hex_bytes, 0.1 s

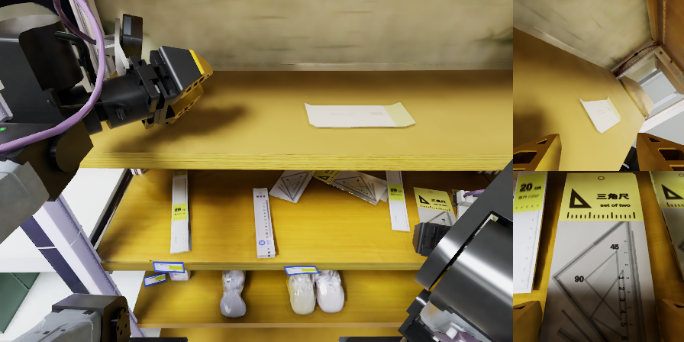R 373 496 371, 17 60 78, 98 0 -22, 73. L -83 176 402, 80 1 60, 39 -77 -50, 45. Camera 526, -1 65 76, 100 1 0

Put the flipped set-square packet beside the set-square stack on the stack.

8057FF7FD7F67F680649280080080080080080082C
